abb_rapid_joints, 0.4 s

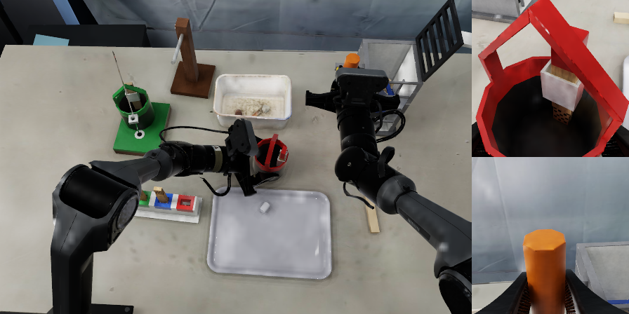R joints 27 101 -56 48 -38 -34, 483 -168 238, 98 -3 -17, -3 -100 0, 24. L joints -25 127 -66 76 -42 -38, 389 -25 41, 26 -82 -51, -96 -27 -6, 75. Camera -3 4 850, 44 5 -90, 5 -100 -3
T_ROB_R: MoveAbsJ [26.7,101.3,-56.1,47.9,-38.0,-33.8], vmax, fine, tool0;
T_ROB_R: g_MoveTo 23.9;
T_ROB_L: MoveAbsJ [-25.1,126.8,-66.4,75.6,-42.5,-37.7], vmax, fine, tool0;
T_ROB_L: g_MoveTo 74.6;

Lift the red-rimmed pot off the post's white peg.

T_ROB_R: MoveAbsJ [26.2,101.6,-57.0,47.6,-37.5,-33.7], vmax, fine, tool0;
T_ROB_R: g_MoveTo 0.0;
T_ROB_L: MoveAbsJ [-24.9,127.9,-66.9,74.5,-43.5,-37.6], vmax, fine, tool0;
T_ROB_L: g_MoveTo 49.6;
